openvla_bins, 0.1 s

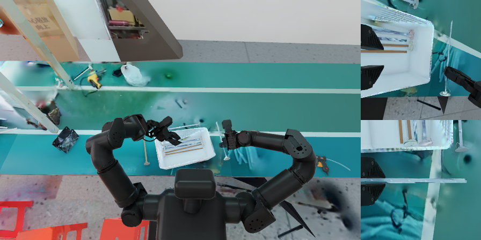R 284 168 1263, -3 27 96, 99 -11 7, 9. L -12 130 1202, 65 37 67, 19 77 -61, 27. Camera 1318, 0 -51 -86

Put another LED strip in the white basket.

128 128 128 128 128 128 0 127 124 130 130 126 121 66
